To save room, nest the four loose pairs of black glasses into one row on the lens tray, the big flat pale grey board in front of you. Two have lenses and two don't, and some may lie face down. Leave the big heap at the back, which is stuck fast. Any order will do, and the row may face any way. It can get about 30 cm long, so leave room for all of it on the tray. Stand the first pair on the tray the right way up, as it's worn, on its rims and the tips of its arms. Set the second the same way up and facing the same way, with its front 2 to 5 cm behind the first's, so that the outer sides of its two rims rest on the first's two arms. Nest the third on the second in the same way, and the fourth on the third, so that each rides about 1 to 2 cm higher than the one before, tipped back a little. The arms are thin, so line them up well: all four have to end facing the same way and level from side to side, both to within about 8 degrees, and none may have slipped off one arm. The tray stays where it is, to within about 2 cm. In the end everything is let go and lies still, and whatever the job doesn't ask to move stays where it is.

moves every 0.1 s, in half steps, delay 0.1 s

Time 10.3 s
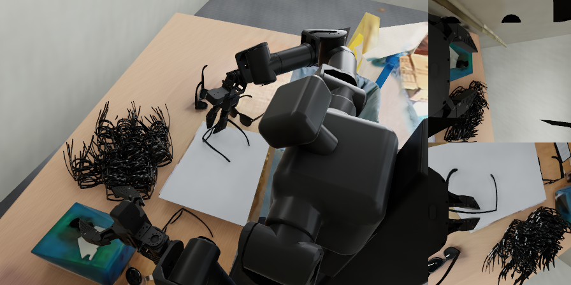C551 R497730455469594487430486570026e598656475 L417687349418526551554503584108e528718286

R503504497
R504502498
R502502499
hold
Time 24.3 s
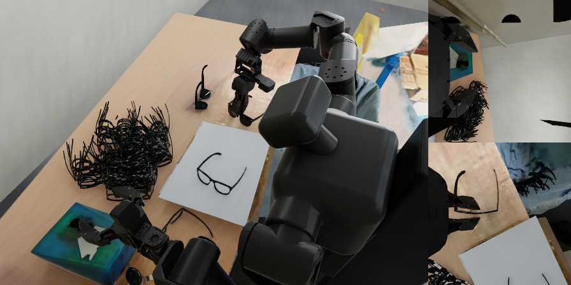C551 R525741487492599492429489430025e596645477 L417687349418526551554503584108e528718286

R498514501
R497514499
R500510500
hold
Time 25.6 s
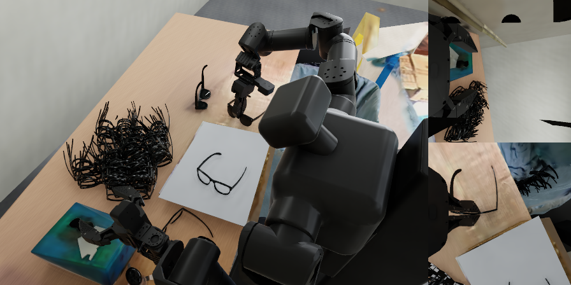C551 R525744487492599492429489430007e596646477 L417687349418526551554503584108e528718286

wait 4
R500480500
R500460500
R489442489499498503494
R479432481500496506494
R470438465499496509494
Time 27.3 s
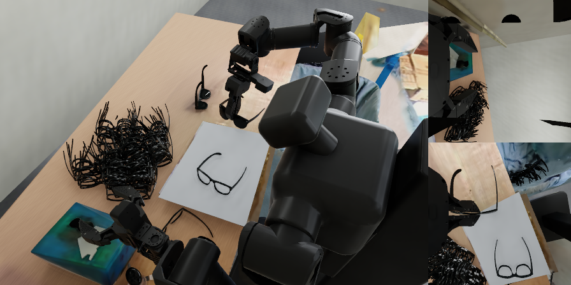C551 R515723462489599488434483427007e599643477 L417687349418526551554503584108e528718286

R470468434499496503494
R472468434497494503494
R475468435498494505494
R477468436500496504494
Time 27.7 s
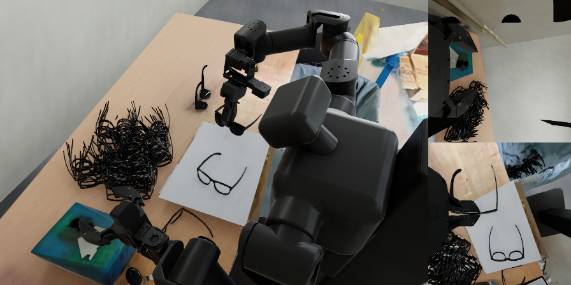C551 R511718449489598486436482425007e596643477 L417687349418526551554503584108e528718286

R476466434500496504494
R476468432497496503494
R478470433497496503494
R480476432499494503494
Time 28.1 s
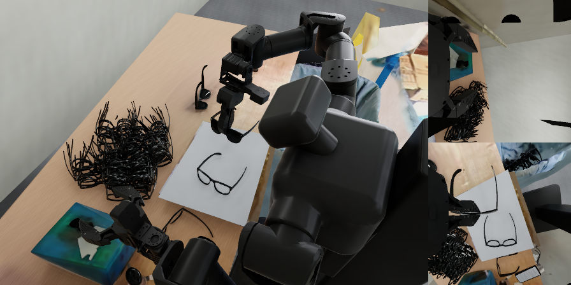C551 R507713435488598484437480424007e592644478 L417687349418526551554503584108e528718286

R481480430499494503494e464522502
R484482426e463526500
R487488423496496502494
R490486424497494503494
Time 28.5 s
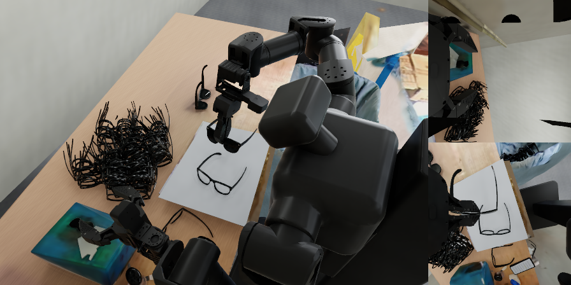C551 R505710421488598483439480423007e585647478 L417687349418526551554503584108e528718286

R489486427497496503494
R490488430
R491492438499496503494
R496494454
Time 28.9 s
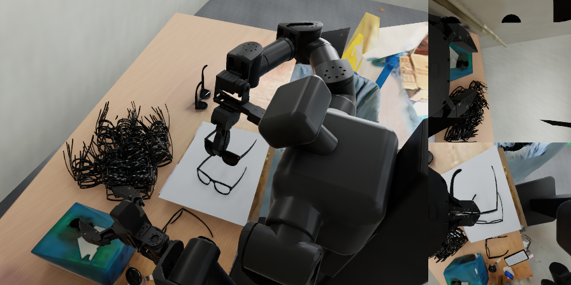C551 R503709407488597481441478422007e576651478 L417687349418526551554503584108e528718286

R498512475
R500526489
R503528492
R501522493
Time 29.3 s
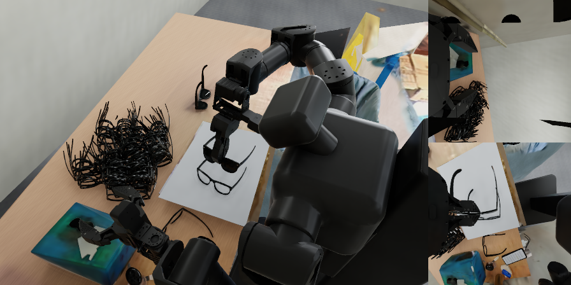C551 R502711402487597481442477422007e572653477 L417687349418526551554503584108e528718286

R501518493
R500516496
R500514496
R500514496
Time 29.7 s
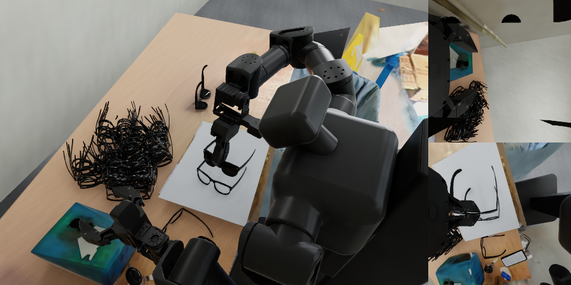C551 R503715401488597481442477422007e572654477 L417687349418526551554503584108e528718286

R500516496
R498510496
R499504498
hold
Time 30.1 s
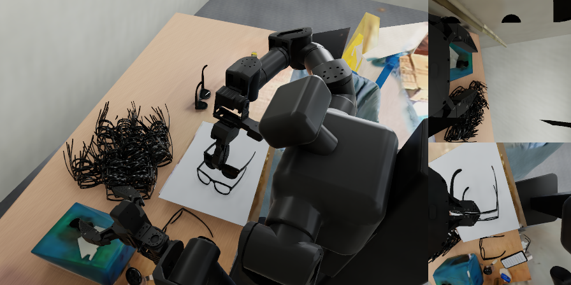C551 R503717400488597481442477422007e571655477 L417687349418526551554503584108e528718286

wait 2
R496512500499498503494
R494524502
R501518502
R503516501
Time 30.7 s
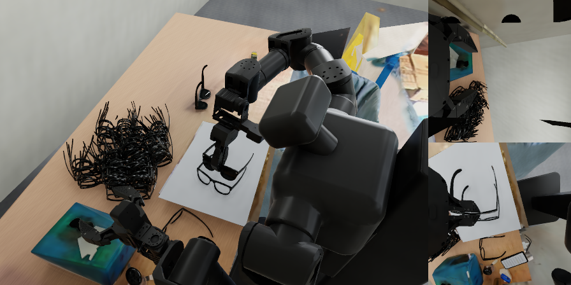C551 R502720400487597480443476421007e572656477 L417687349418526551554503584108e528718286

R500516500
R502518499
R500516500
R502516499
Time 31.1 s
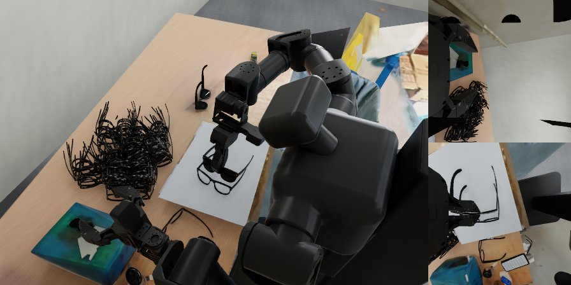C551 R502723401487597481443476421007e572657476 L417687349418526551554503584108e528718286

R502514499
R502512499
R499508498
hold
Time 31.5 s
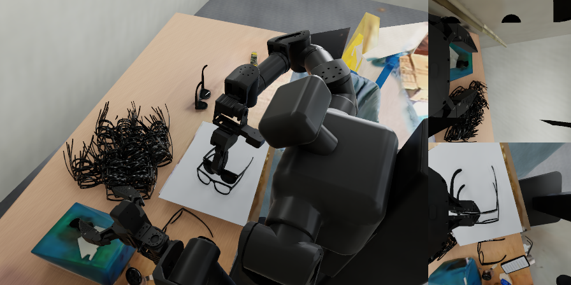C551 R502726401487597481443476421007e572658476 L417687349418526551554503584108e528718286

hold
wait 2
R500500500500500500515
R500500500500500500515
R500500500500500500513
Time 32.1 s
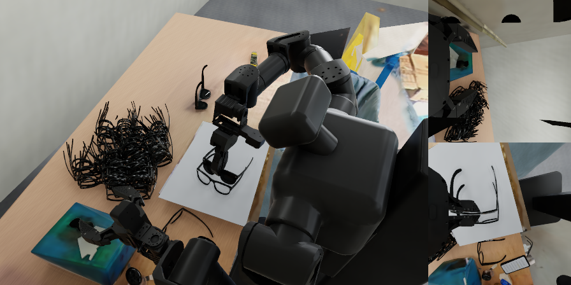C551 R502726400487597481443476421012e572658476 L417687349418526551554503584108e528718286

R500500500501500502505
hold
hold
hold
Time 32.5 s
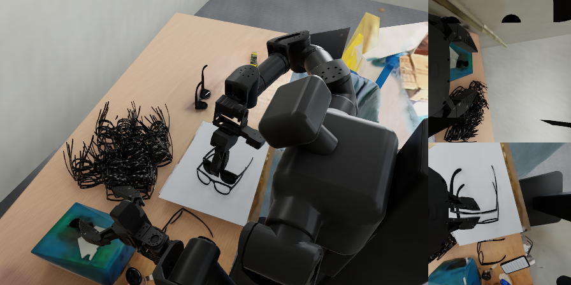C551 R502726400486597481443476421021e572658476 L417687349418526551554503584108e528718286

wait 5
R502476506
R505452511499502498500
R492436527500510500500
R483434537500516500500
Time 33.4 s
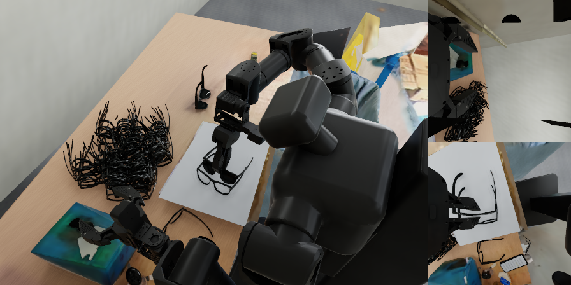C551 R504721402489597480441477422021e573656477 L417687349418526551554503584108e528718286

R473452550498526496500
R465468560499534492500
R464482565498538490500
R466486562496538491500
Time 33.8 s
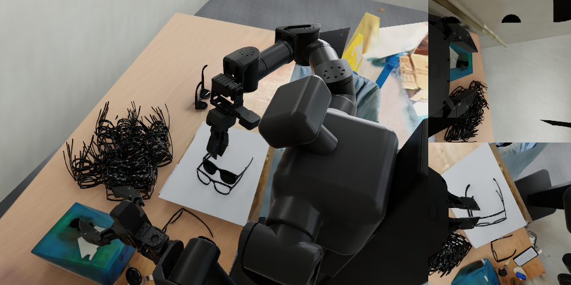C551 R500714412491598481426481436021e576652478 L417687349418526551554503584108e528718286

R469490561495540489500
R467490562496540491500
R470490563494538492500
R470490563494538492500
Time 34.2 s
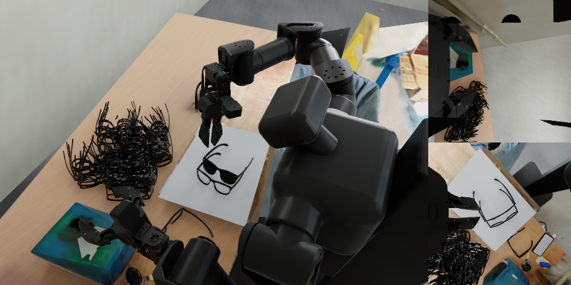C551 R495713424494598479409486460021e577651478 L417687349418526551554503584108e528718286

R471490564496540491500
R474488561496538491500
R473488559494538492500
R473488559495538493500
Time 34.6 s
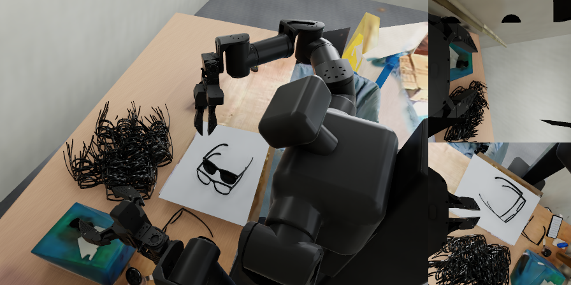C551 R490713436496597477401493488021e577650478 L417687349418526551554503584108e528718286

R474486561495538493500
R475486558494538492500
R475486560494538492500
R477486558495538493500
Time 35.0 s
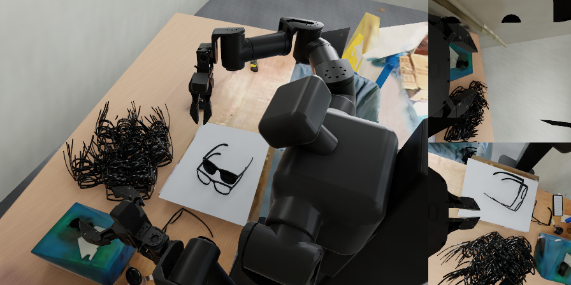C551 R486712449497597475401501516021e576650478 L417687349418526551554503584108e528718286

R477486559495540493500
R479484559495538493500
R479484559495538493500
R481484558495538493500
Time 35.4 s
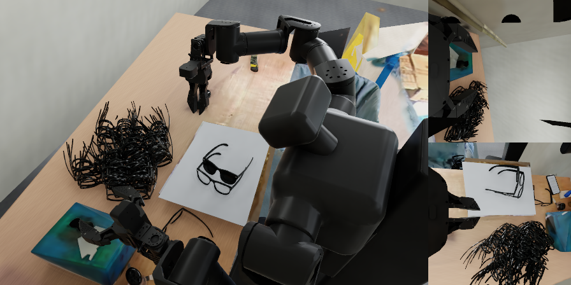C551 R483711461496596473410508543021e573649478 L417687349418526551554503584108e528718286

R483482557495538493500
R485482556496540495500
R485482556496540495500
R487480556496538495500
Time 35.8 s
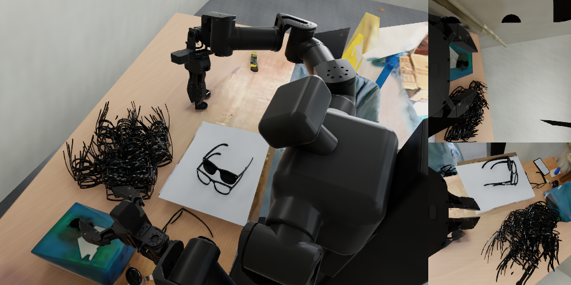C551 R482710473494596471427516567021e569649477 L417687349418526551554503584108e528718286

R488478555495538493500
R490480554495538493500
R495484554497538493500e474474496
R498486553497540493500e474470496
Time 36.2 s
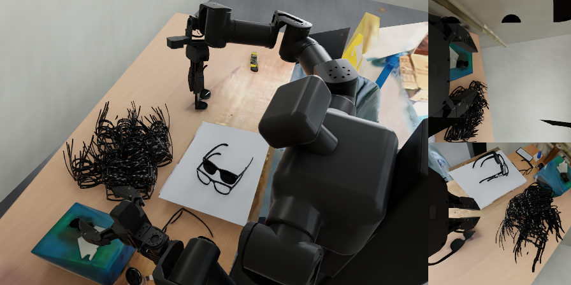C551 R480706484491595470449521584021e564647477 L417687349418526551554503584108e528718286

R501480554497540493500
R504482550497538493500
R508488549496538491500
R511490545496538491500
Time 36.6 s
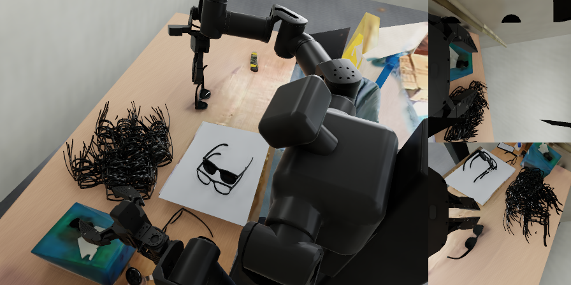C551 R481704495488595471477526594021e559642476 L417687349418526551554503584108e528718286

R513492540498538490500
R512494534498532490500e474472489
R508496525498522494500e479472491
R506502519500518496500
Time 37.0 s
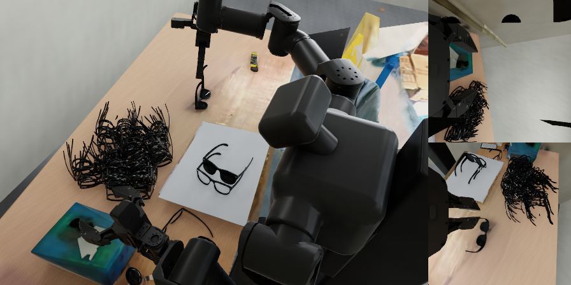C551 R484703503488595471502529596021e553639474 L417687349418526551554503584108e528718286

R504510509500514496500
R503516501498510496500
R503514503499510498500
R501512502499510498500
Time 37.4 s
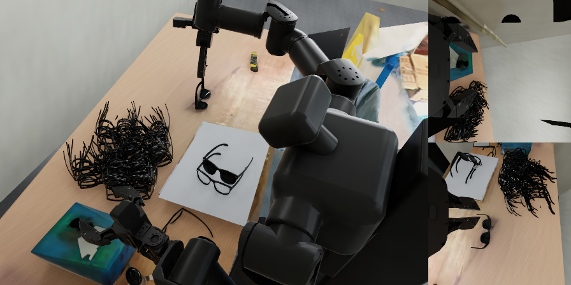C551 R486705505488596473513528595021e551638473 L417687349418526551554503584108e528718286

R496508500497510499500e490492496
R496510502497508499500e490490496
R500502506
hold
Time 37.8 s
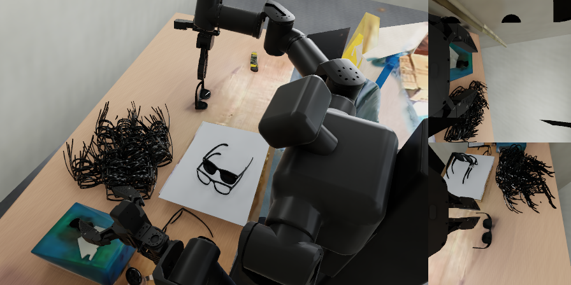C551 R486708506488595473519529594021e549638472 L417687349418526551554503584108e528718286

R497498499
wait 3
R492516492501500502505
R487534486501500502505
R490524482
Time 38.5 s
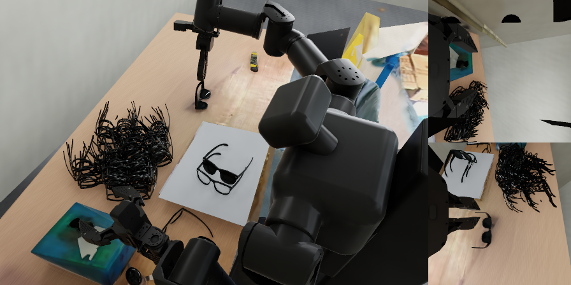C551 R486710505488596474519528594023e549639472 L417687349418526551554503584108e528718286

R493522488
R492522490
R493524488
R493518490
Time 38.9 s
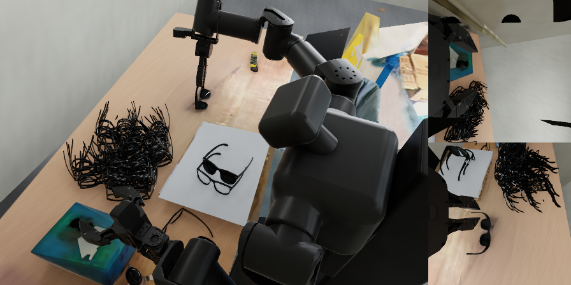C551 R485716504488596474519528594025e549642472 L417687349418526551554503584108e528718286

R494514492
R495512493
R494512492e500496500
R494512492e500494500
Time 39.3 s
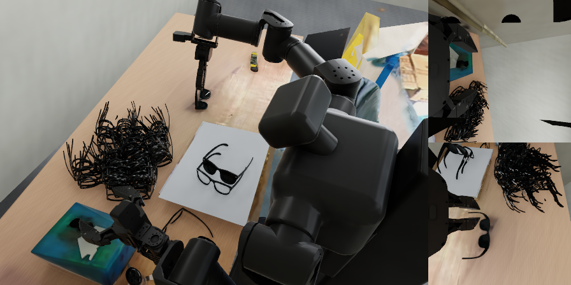C551 R484719502487595473519529594025e549644472 L417687349418526551554503584108e528718286

R500510500
R501508502
hold
hold
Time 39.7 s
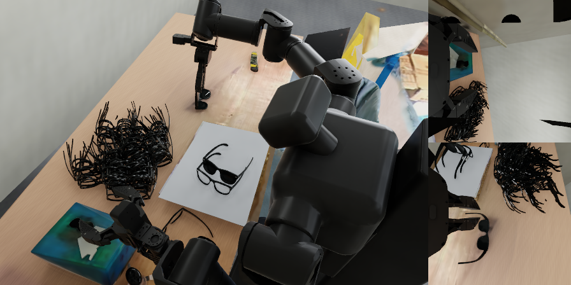C551 R484721501487596473519529594025e549644472 L417687349418526551554503584108e528718286

hold
hold
R499498498500500500475
R500498500500500500475
R500498500500500500484
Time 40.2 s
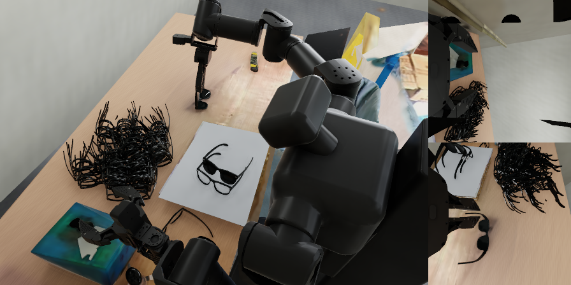C551 R484721501487596473519529594011e549644472 L417687349418526551554503584108e528718286

hold
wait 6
R506490498500494500497
R512480497500488500497
R529482501502476499497
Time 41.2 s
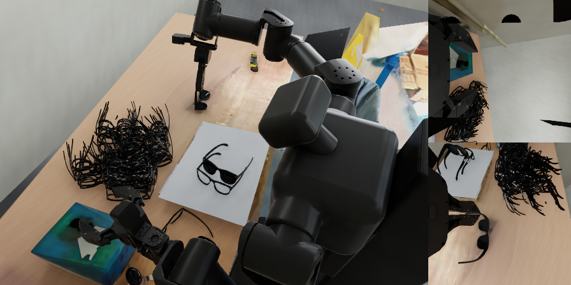C551 R484719500488595472516530594004e550643472 L417687349418526551554503584108e528718286

R539488501504466498497
R546498502504464498497
R544502501502464499497
R545504503504464498497
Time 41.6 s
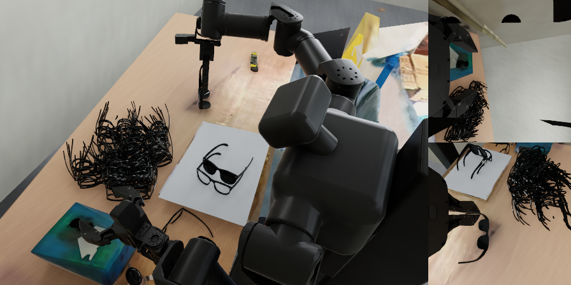C551 R490717499494595470493530595004e558640476 L417687349418526551554503584108e528718286

R545502503504464498497
R543502504501462497497
R544504506501464497497
R540504507502468499497
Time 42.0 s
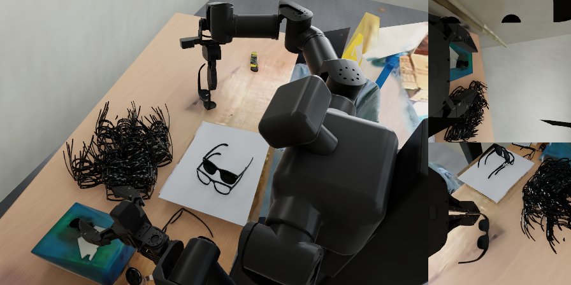C551 R498716499503595470467529590004e567639478 L417687349418526551554503584108e528718286

R534504508502472499497
R526504506502478499497
R519508505500484500497
R515514505500490500497
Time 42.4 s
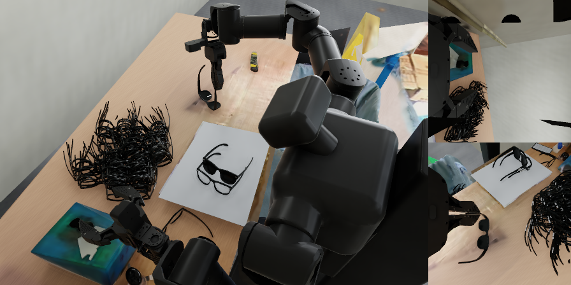C551 R504717499508595471451529582004e572639478 L417687349418526551554503584108e528718286

R513516505501492497497
R513518505501492497497e502494499
R513518505502492499497e504492500
R509510507
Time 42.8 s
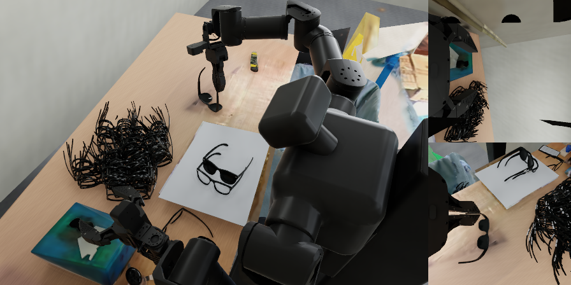C551 R505719499510595471445529578004e574639479 L417687349418526551554503584108e528718286

R506504504
R503504503
R503504503
R503504503
hold
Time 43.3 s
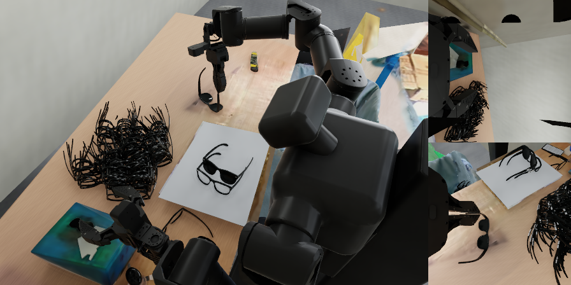C551 R506720500510596472444529578004e574639479 L417687349418526551554503584108e528718286

hold
hold
R500500500500500500529
R500500500500500500529
R500500500500500500524
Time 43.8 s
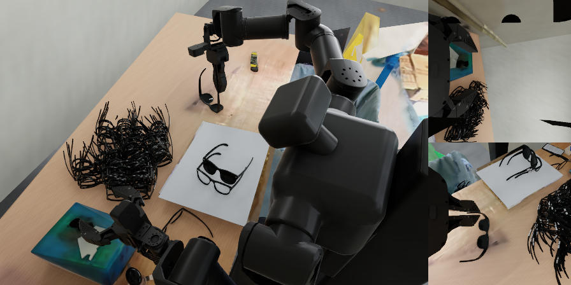C551 R506720500510596472444529578016e574639479 L417687349418526551554503584108e528718286

R500500500500500500509
hold
hold
hold
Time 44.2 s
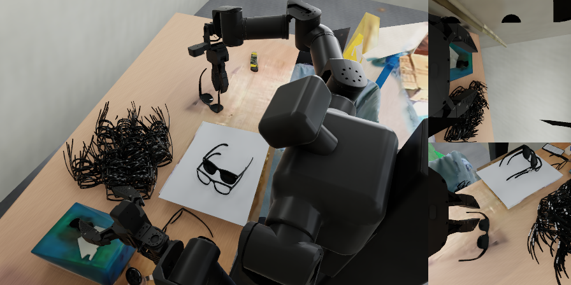C551 R506720500510596472444529578032e574639479 L417687349418526551554503584108e528718286

hold
R497508499513496490500
R494516496525494483500
R487522484531490480500
R489526485531492480500
R490532482531492480500
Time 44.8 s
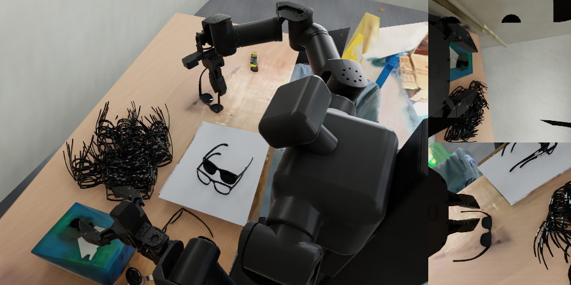C551 R505724500522597491445520581032e567638478 L417687349418526551554503584108e528718286

R493536483531492480500
R497542484526492480500
R499540487523492484500
R501534491521494487500
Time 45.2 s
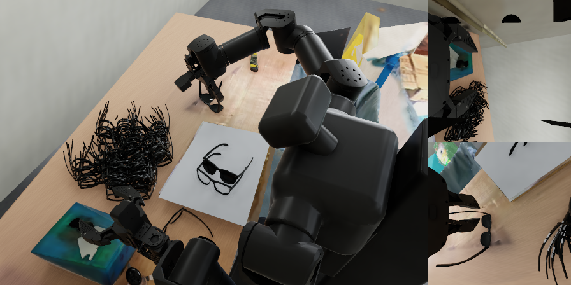C551 R504730498534593513443510581032e556639475 L417687349418526551554503584108e528718286

R502526490515496489500
R502522495511498491500
R501518497510498492500
R501516497508498494500
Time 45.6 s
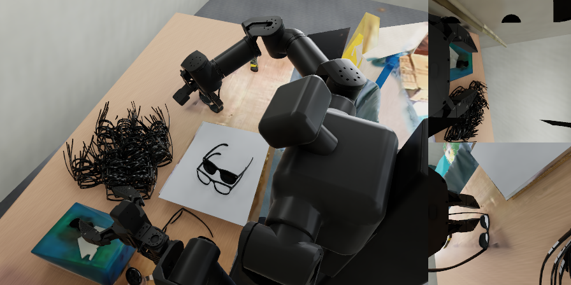C551 R504735496540589523441505581032e548642472 L417687349418526551554503584108e528718286

R501516497508498494500
R504516498508498494500
R502514499508498494500
R502508499
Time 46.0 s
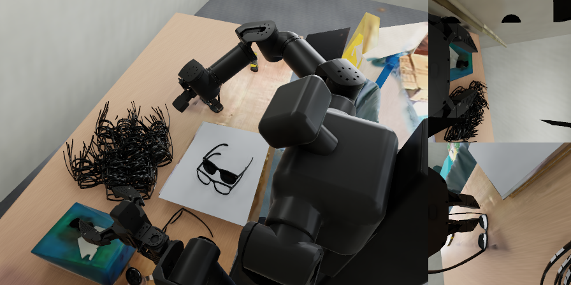C551 R504738496543585529440503580032e544644469 L417687349418526551554503584108e528718286

R499504498
hold
hold
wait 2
R500500500500500500469
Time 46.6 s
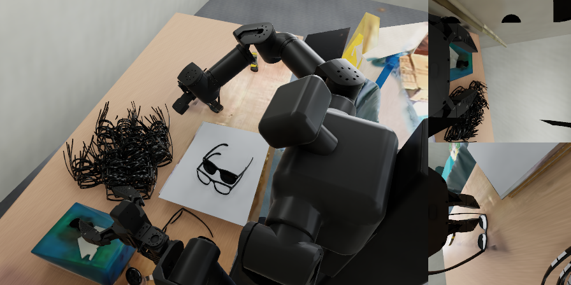C551 R504739496544585531440502580032e543645469 L417687349418526551554503584108e528718286

R500500500500500500469
R500500500500500500478
R502500499500500500495
R502500499500500500495
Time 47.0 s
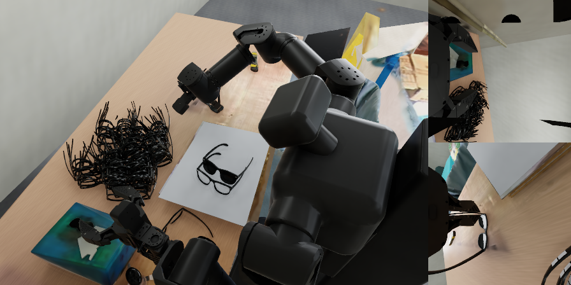C551 R504739496544585531440502580006e543644469 L417687349418526551554503584108e528718286

R500500500500500500495
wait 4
R500482500
R500462500498500501495
R502446495490498507495
R509438490482496510495
R514448481474494515495
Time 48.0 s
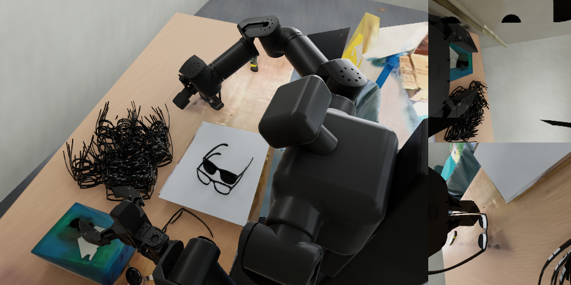C551 R505732495542587527439505579006e548639471 L417687349418526551554503584108e528718286

R515460474469492520495
R515464468468492522495
R511462465469492524495
R512464462470492526495
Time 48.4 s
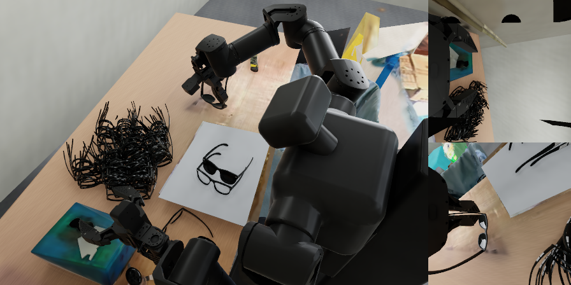C551 R510725489530595509433515573006e567635477 L417687349418526551554503584108e528718286

R513464460470492528495
R513464458471494530495
R513464458473494529495
R514464455474494531495
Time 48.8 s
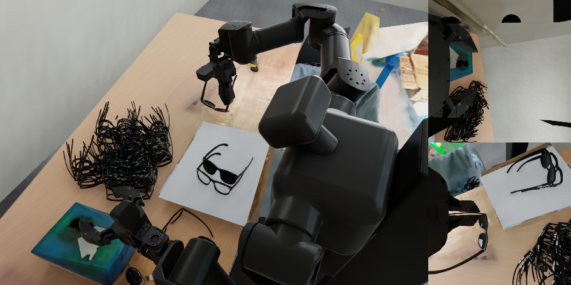C551 R514719479513598488426518565006e588638478 L417687349418526551554503584108e528718286

R513466453474496531495
R512466451476498530495
R511466450476498530495
R511466448475498532495
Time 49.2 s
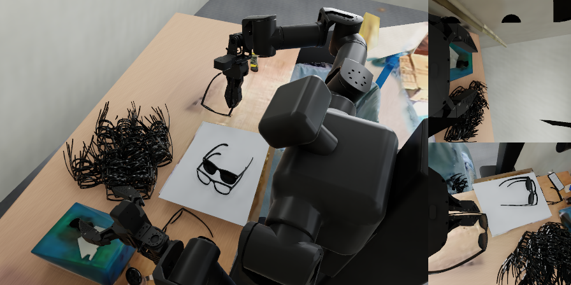C551 R517713468494595468421515559006e606643474 L417687349418526551554503584108e528718286

R509468449476498532495
R510468446476498530495
R508468442476498530495
R511476439475500528495
